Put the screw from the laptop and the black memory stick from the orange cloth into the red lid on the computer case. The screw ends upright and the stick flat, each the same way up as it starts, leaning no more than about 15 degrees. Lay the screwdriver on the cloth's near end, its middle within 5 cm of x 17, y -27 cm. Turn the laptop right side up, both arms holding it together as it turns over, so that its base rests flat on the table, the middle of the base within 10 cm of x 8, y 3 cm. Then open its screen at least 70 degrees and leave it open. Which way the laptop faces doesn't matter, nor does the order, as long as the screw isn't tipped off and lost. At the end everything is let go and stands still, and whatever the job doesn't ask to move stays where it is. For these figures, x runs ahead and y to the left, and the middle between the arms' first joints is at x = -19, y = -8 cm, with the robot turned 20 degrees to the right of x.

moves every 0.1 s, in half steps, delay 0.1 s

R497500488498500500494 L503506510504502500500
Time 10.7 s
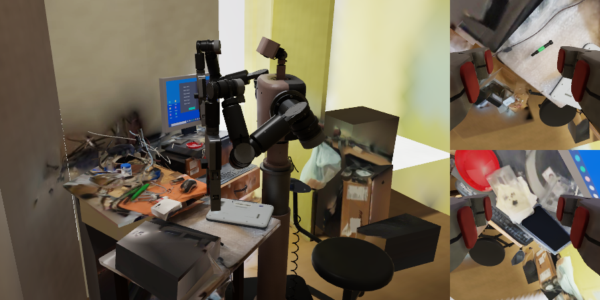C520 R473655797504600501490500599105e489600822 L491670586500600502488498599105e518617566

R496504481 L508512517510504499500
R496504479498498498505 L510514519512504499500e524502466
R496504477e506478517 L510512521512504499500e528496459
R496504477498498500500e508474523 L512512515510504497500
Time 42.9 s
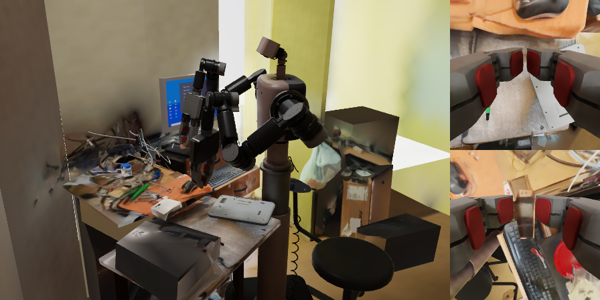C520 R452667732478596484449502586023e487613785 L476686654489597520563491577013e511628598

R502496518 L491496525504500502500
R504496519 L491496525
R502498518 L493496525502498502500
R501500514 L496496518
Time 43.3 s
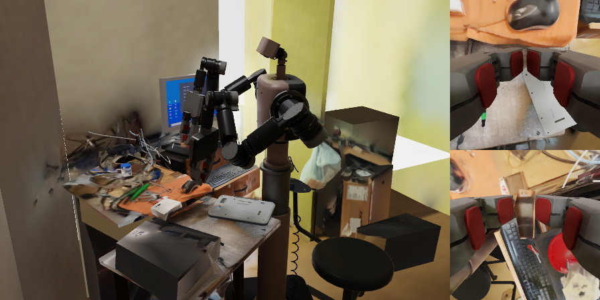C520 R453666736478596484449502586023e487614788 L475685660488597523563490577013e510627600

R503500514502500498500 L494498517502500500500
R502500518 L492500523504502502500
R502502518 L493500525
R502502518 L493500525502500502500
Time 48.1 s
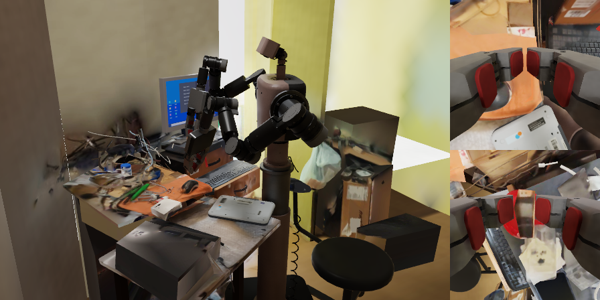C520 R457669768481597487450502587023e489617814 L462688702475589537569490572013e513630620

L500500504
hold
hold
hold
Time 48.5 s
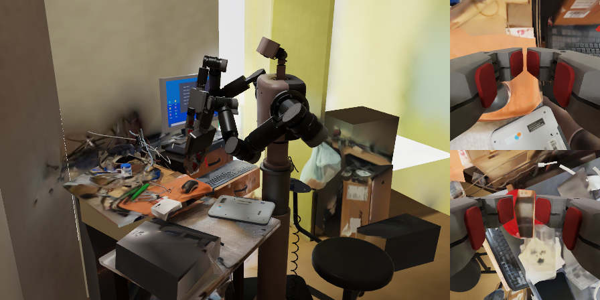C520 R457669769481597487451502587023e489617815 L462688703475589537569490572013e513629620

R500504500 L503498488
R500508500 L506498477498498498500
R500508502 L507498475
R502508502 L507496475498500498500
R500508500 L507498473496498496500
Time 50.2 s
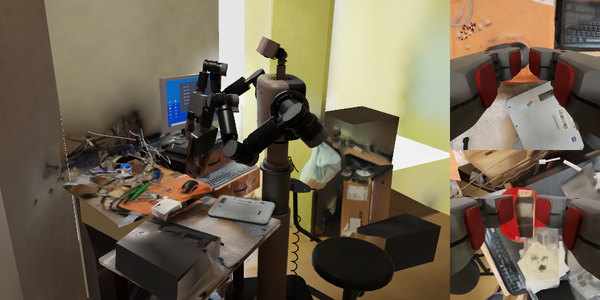C520 R457675769480597487451502587023e490622816 L468686682480593530566490575021e512630612

R500504500 L509498475498500496508
R500504500 L507498473498498498500
R500504502 L507498475496498498500
R500504502 L507498475
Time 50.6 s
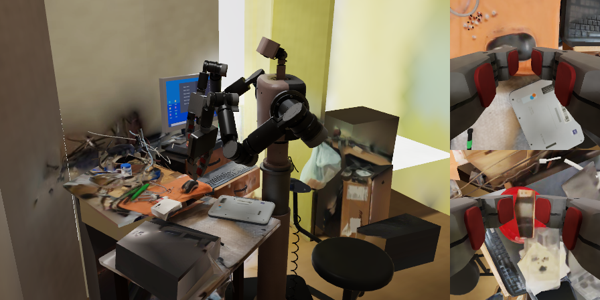C520 R457675768480597487451502587023e490622816 L469685677482594529565489575025e511630610

R500504500 L507496475498498498500
R500504500e499494508 L509498475498498496500
R500504500e499494508 L506498479
R500502502502500500525 L506500479498500498506
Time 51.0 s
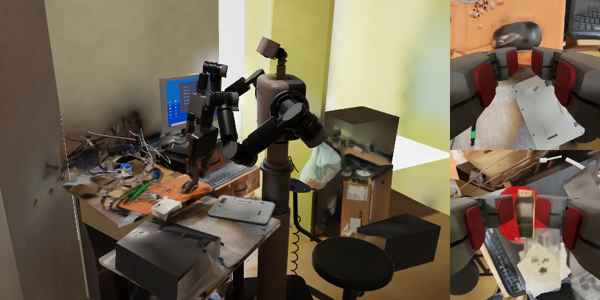C520 R457676769480597487450502587023e491623817 L471685671484595527564489576026e511630608

R500500500500500500525 L508502477496500498507
R500500500500500500506 L507500475
L507500475498498498500
L507502475496498496500
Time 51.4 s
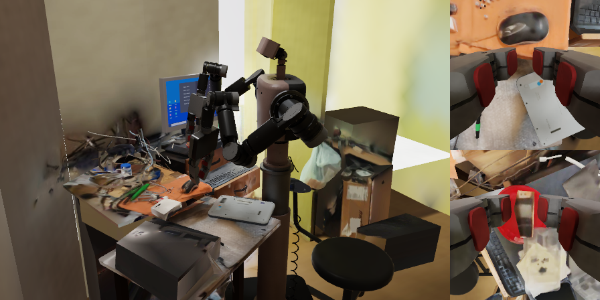C520 R457677769480597487450501587044e491623817 L473685666485596525564490577030e511630606

L507502475
L509500475498500498500
L506500479
R500498500 L506504479496500498500
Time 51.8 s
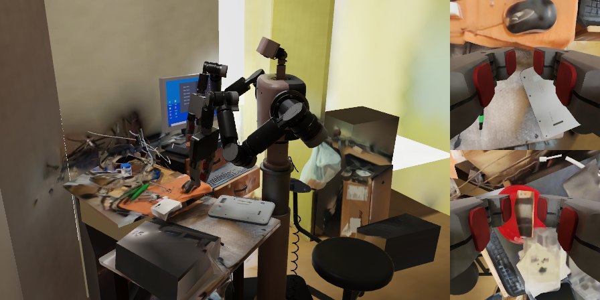C520 R457677769480597487450501587045e491623817 L474685660487596523563490577032e511630604

L509506475
R500498500 L507504475498500498506
R500496500 L507506475496500498507
L509506475
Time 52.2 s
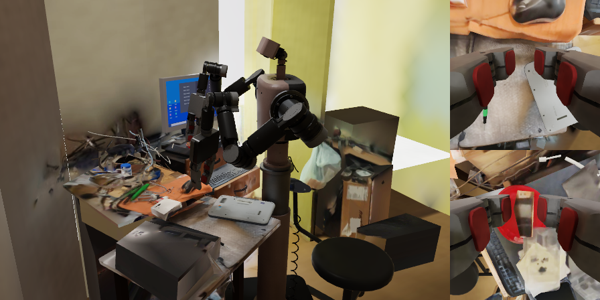C520 R457676769480597488450501587045e491622817 L476686655489597521563491577035e511631601

L509506475498500498500
R500498500 L509506475
R500496500e499490508 L506504481498500498500
R500492500e497486508 L506506481496502498500
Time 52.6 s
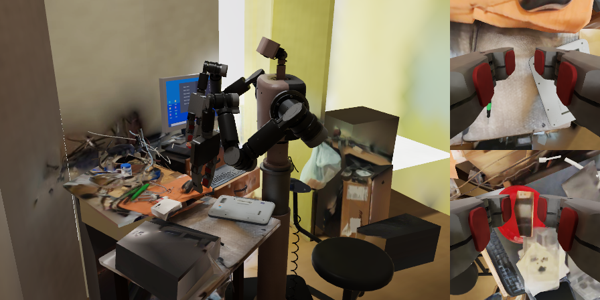C520 R457676769480597487450501586046e491622817 L478687650490598519563491577036e512632599

R500488502 L506510477
R500488500 L509510475496500500500
R500486500 L509510475
R500486500 L508510477498502498500
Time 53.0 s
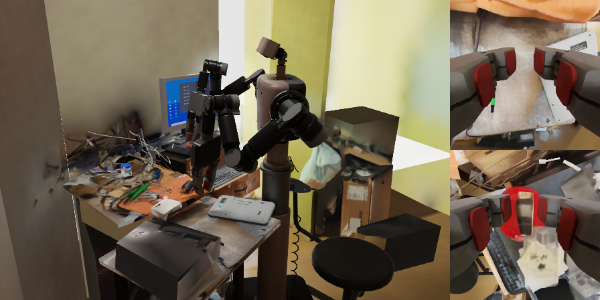C520 R457674769480597488450501586047e490619818 L479689645491598517563492577034e513633597

R500486498 L508510477496502498500
R500486500 L506510477
R498490500 L506510481498500500500
R498490500 L508510479496502498500
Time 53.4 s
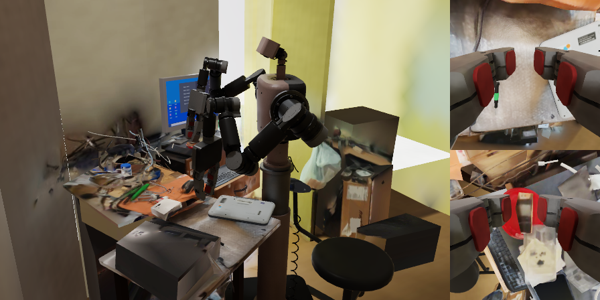C520 R457671769480597488450501587046e489617817 L481692640492599515564493577034e514634594

R500488500 L508510477
R500486500 L506512477498500500500
R500486500 L508512477496502498500
R500488500 L508512477
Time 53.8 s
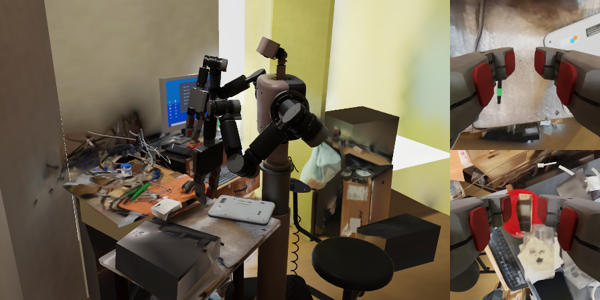C520 R457668769480597488450501587046e489615817 L483694635494599513565494576036e515636591

R500488500 L506512477498500500500
R500488500 L508512477496500500500
R500488498 L508510481
R500494500 L506510481498502498500
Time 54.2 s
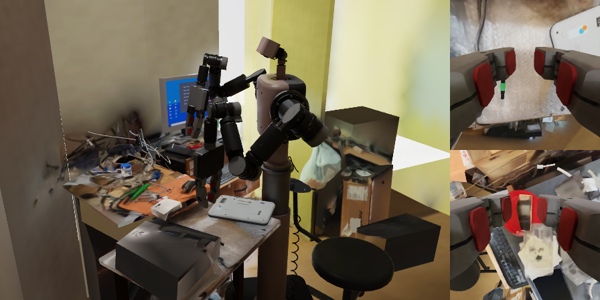C520 R457666769480597488450501587046e488613817 L484696630495599511565495576035e517637588

Re501492508 L508512477496502498500
Re501492508 L509512475
L508512477498502500500
L508512477496502498500
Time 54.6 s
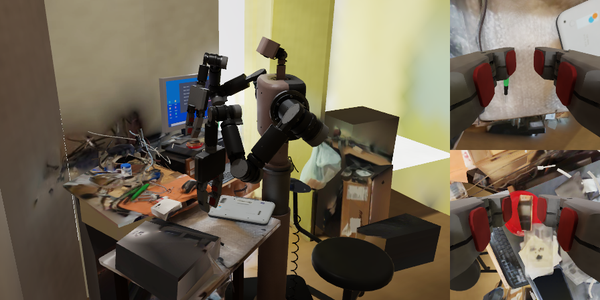C520 R457665769480597487450501586046e488612817 L486699625496600509566496575034e518639585

L506512477
L506512477496502500500
L508510479
L508510481
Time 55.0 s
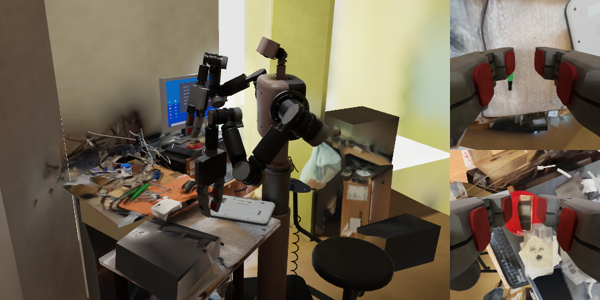C520 R457665769480597487450501586045e488612817 L488701620497600506567497574036e520640582

L508512477498500498500
L508514477496502498500
L506512477
L506512477496502498500
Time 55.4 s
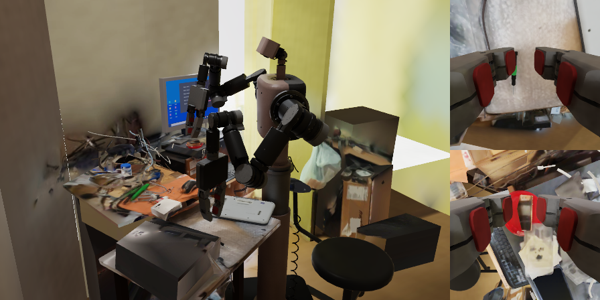C520 R457665769480597487450501586045e488612817 L489704615498600504568498573036e522641579

L508512477
L508512479
L508512481498500500500
L506512485
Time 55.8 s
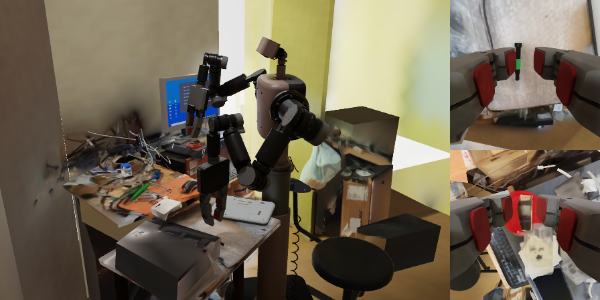C520 R457665769480597487450501586045e488612817 L491706610499600502568499573034e524642577

L505514488
L505514488498500498500
Re501492508 L505514490
Re501492508 L503512490
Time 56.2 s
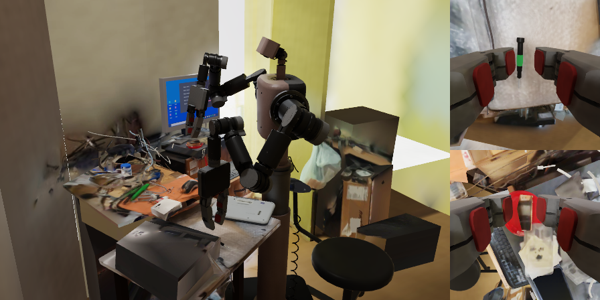C520 R457665769480597487450501586043e488612817 L492709608499600502569499573036e526644575

L503510490
L503510492
L503508494
L503508494
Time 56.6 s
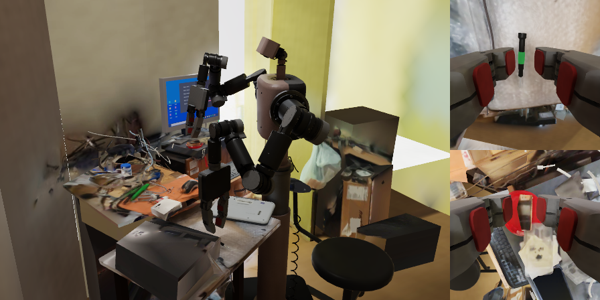C520 R457665769480597487450501586044e488611818 L493712606500600501569499573036e528645573

L503508494498502500500
L503506494
L502506496
L502506496
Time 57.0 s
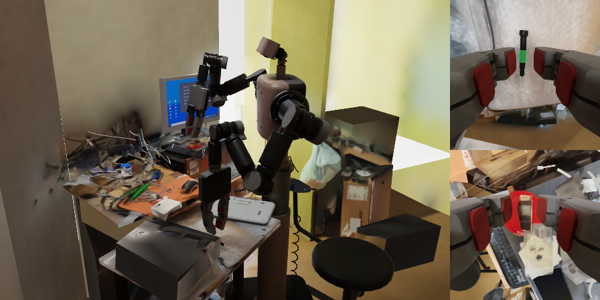C520 R457665769480597487450501586044e488611818 L493713605500600500569500572034e529645572

L502504496
L502504498
L500504498
L500504496
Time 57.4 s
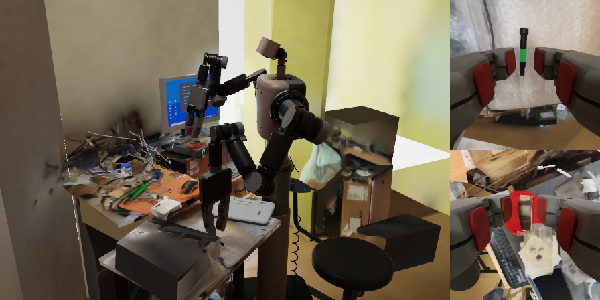C520 R457665769480597487450501586044e488611818 L493714604500600500569500572035e530646572

L502504496
L502504498
Re501492508 L500504498
Re501490508 L500502498
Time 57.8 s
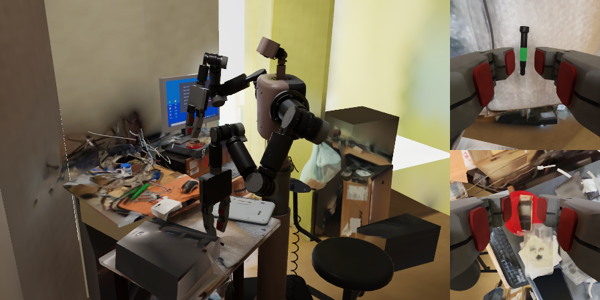C520 R457665769480597487450501586045e488611818 L494715603500600500569500572036e531646571

L502502496
L502504496
L500504498
L500504498
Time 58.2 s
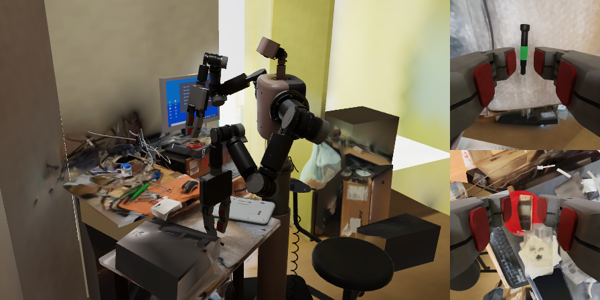C520 R457665769480597487450501586045e489610819 L494715603500600500569500572035e531646571

hold
hold
hold
hold
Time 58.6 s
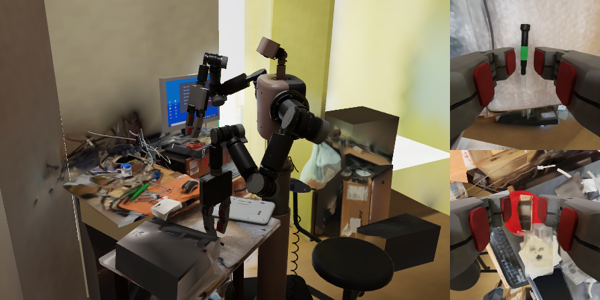C520 R457665769480597487450501586047e489610819 L494716603500600500569500572035e532647571

hold
hold
hold
hold
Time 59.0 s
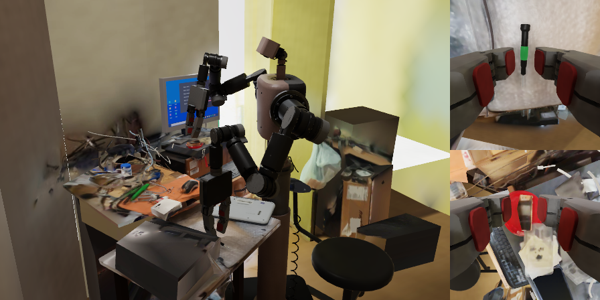C520 R457665769480597487450501586047e489610820 L494716603500600500569500572037e532647571

hold
hold
hold
hold
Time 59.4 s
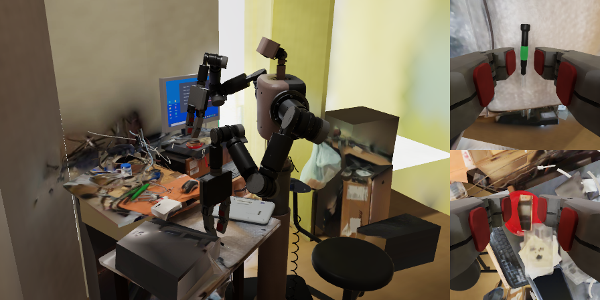C520 R457665769480597487450501586046e489610820 L494716603500600500569500572036e532647571

hold
hold
hold
hold
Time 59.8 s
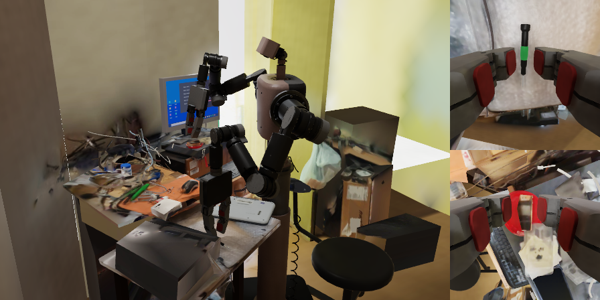C520 R457665769480597487450501586046e489610820 L494716603500600500569500572034e532647571

hold
hold
hold
hold
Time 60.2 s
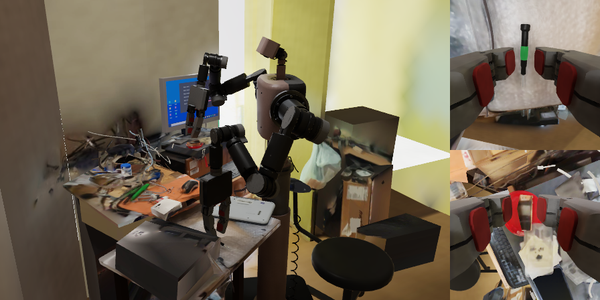C520 R457665769480597487450501586046e489610820 L494716603500600500569500572036e532647571

hold
hold
hold
hold
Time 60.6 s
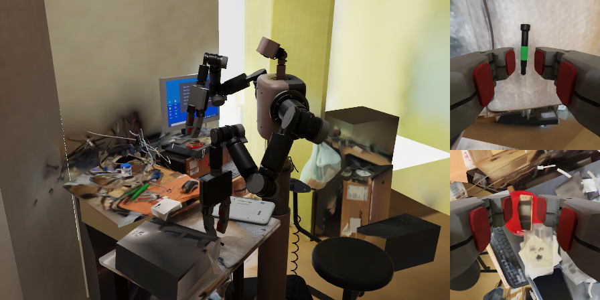C520 R457665769480597487450501586045e489610820 L494716603500600500569500572036e532647571

hold
hold
hold
hold
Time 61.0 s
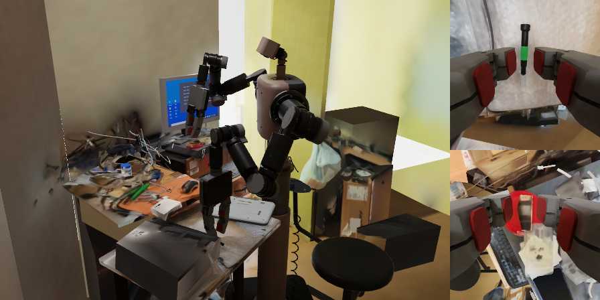C520 R457665769480597487450501586045e489610820 L494716603500600500569500572034e532647571

hold
hold
hold
hold
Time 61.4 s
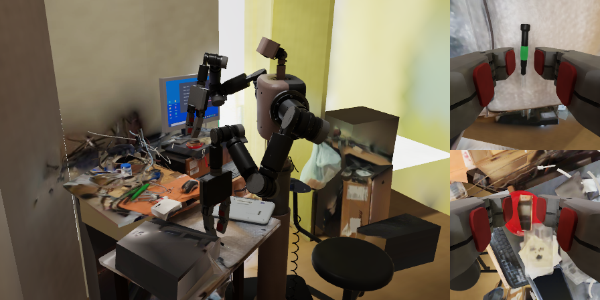C520 R457665769480597487450501586043e489610820 L494716603500600500569500572036e532647571

hold
hold
hold
hold
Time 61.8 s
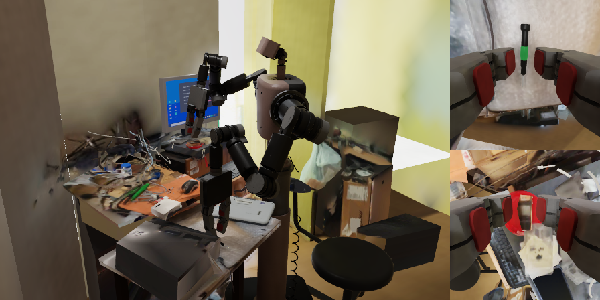C520 R457665769480597487450501586044e489610820 L494716603500600500569500572036e532647571

hold
hold
hold
hold
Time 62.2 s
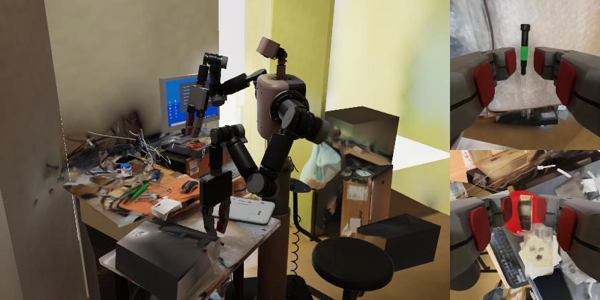C520 R457665769480597487450501586044e489610820 L494716603500600500569500572034e532647571

hold
hold
hold
hold
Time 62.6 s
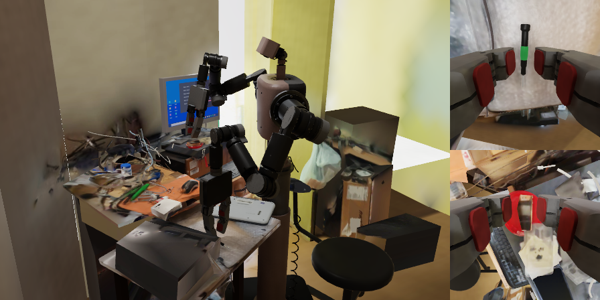C520 R457665769480597487450501586044e489610820 L494716603500600500569500572035e532647571

hold
hold
hold
hold
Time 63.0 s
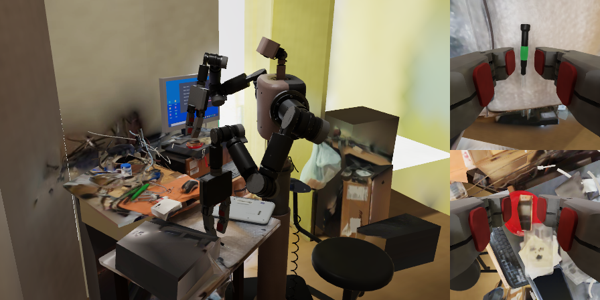C520 R457665769480597487450501586045e489610820 L494716603500600500569500572036e532647571

hold
hold
hold
hold
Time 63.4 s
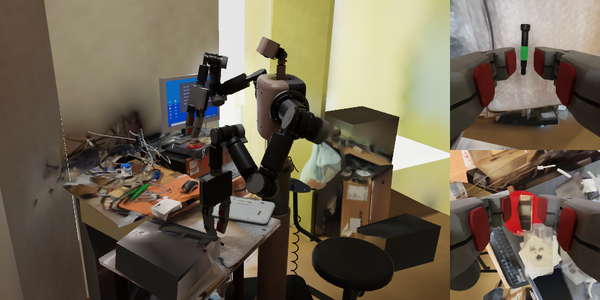C520 R457665769480597487450501586045e489610820 L494716603500600500569500572034e532647571

hold
hold
hold
hold
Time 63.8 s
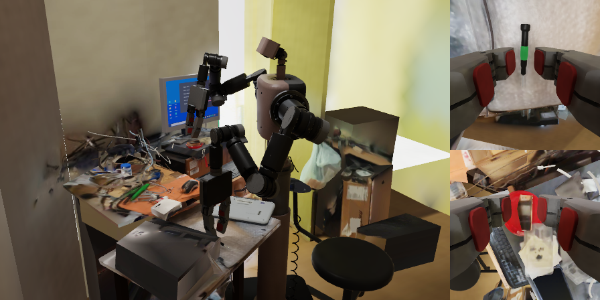C520 R457665769480597487450501586046e489610820 L494716603500600500569500572035e532647571

hold
L500504500
L500506500
L500504500
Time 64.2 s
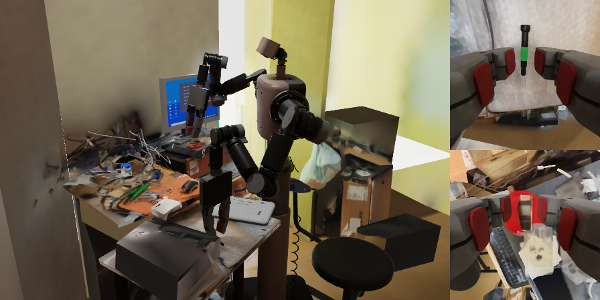C520 R457665769480597487450501586046e489610820 L494716603500600501569500572036e532647571

L500504500
L500504500
L500504500
hold
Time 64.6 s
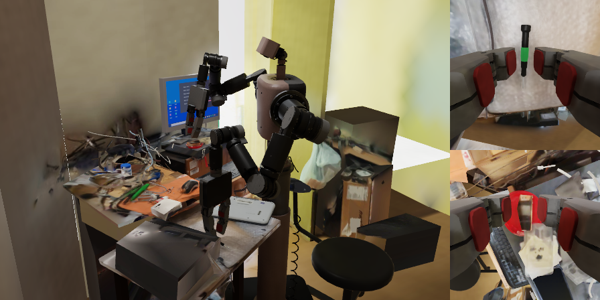C520 R457665769480597487450501586046e489610820 L494717603499600501569500572034e532647570

L500504500
L498504500
L500504500500502500500
L500504500
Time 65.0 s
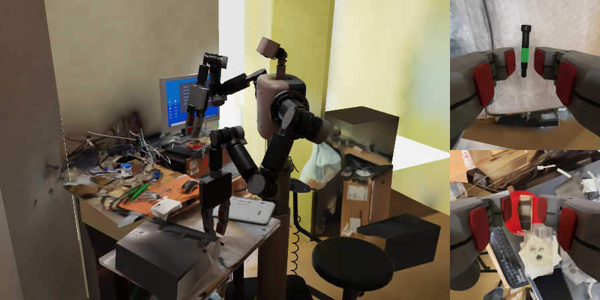C520 R457665769480597487450501586046e489610820 L493718603500600501569500572035e533647570

L500506500
L500504500
L500504500
L500504500
